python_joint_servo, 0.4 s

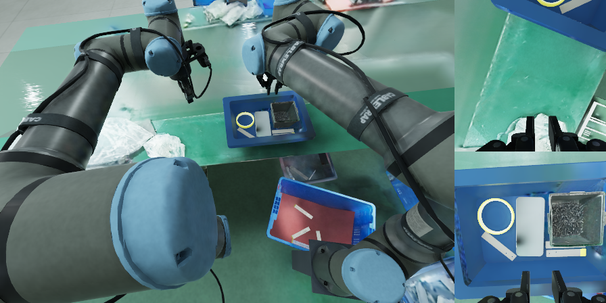R joints -54 -107 -83 -82 91 27, 564 -27 252, 0 0 -100, 15 -99 0, 25. L joints -75 -90 -101 -79 92 70, 500 282 262, 0 0 -100, -82 -57 0, 17. Camera 23 44 797, 44 11 -89, 12 -99 -7
right.servo_j([-0.935, -1.866, -1.443, -1.425, 1.594, 0.475])
right.gripper.move(0.025)
left.servo_j([-1.306, -1.568, -1.771, -1.372, 1.598, 1.229])
left.gripper.move(0.017)

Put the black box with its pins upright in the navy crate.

right.servo_j([-0.928, -1.855, -1.433, -1.443, 1.596, 0.482])
right.gripper.move(0.024)
